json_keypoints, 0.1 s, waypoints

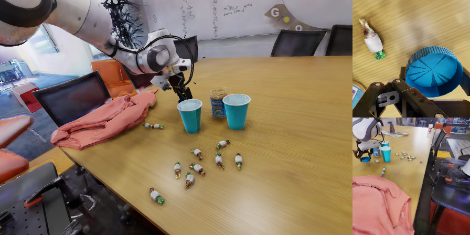R 786 150 47, 21 -6 -98, 26 97 0, 71. Camera 281 -424 415, 52 69 -50, 73 -66 -17
{"arm": {"points": [760.7, 157.2, 163.9, 774.2, 105.9, 47.0, 797.7, 194.0, 46.7]}}

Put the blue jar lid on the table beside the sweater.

{"arm": {"points": [763.2, 158.6, 164.4, 782.8, 126.9, 47.5, 796.1, 176.6, 47.6]}}
